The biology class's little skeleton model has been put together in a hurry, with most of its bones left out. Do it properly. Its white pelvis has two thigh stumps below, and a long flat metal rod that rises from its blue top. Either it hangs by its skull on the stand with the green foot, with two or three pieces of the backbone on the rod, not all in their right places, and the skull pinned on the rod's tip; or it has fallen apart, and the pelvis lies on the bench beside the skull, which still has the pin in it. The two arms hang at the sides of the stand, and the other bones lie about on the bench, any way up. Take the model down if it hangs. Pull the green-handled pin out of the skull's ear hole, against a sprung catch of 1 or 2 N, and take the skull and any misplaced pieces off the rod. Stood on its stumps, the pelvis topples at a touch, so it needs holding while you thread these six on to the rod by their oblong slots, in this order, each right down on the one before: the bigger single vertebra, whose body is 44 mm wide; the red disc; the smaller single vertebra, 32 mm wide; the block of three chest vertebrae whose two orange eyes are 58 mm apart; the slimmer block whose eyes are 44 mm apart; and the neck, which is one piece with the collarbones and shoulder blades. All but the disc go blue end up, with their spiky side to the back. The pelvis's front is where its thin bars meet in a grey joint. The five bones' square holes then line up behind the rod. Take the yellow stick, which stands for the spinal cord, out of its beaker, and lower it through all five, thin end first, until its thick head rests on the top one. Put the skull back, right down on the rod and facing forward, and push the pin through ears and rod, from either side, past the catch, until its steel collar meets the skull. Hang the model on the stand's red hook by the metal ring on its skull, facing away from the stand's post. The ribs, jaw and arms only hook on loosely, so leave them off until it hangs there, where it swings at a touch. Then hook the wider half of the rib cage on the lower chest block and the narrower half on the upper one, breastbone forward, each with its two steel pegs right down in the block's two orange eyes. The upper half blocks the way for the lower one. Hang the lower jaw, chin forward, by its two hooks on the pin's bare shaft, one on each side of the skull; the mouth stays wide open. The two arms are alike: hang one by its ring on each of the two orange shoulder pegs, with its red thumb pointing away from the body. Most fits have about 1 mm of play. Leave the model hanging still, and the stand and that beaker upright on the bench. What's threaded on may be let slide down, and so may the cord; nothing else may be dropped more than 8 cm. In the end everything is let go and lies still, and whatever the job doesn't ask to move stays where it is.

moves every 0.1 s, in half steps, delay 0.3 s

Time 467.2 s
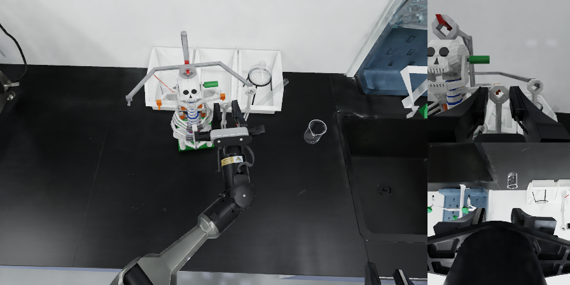C563 R581647259519550585402504520033 L509640351491481598600501510027

L498500508
L498500508
L498500508
L498500508
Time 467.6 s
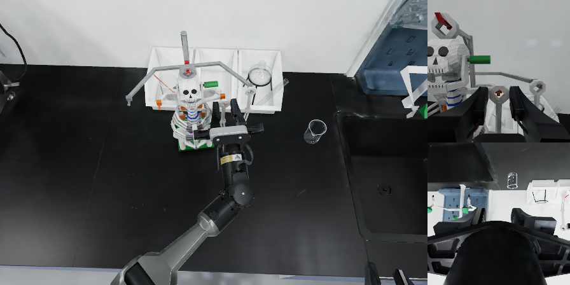C563 R581647259519550585402504520033 L509640352490481598599501510027

L499500506
L499498506
L499498506
L499498506
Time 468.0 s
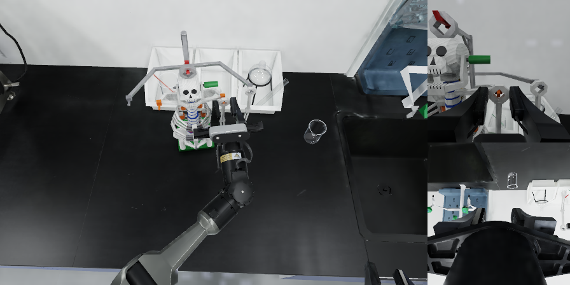C563 R581647259519550585402504520033 L508640353490481598599501510027

L500500504
L500500504
hold
hold
